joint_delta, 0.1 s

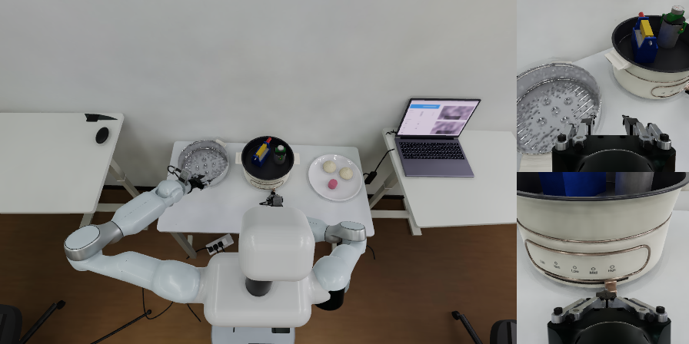R joints -16 58 -64 83 79 9 48, 586 -88 14, 81 8 -58, 9 -100 -1, 0. L joints -30 -16 82 -108 -86 25 -4, 548 252 233, 59 -36 -72, -52 -86 0, 39. Camera -128 10 1465, 50 -1 -86, 0 -100 1

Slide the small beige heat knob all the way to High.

R509471495503496494461500 L500500500500500500500501
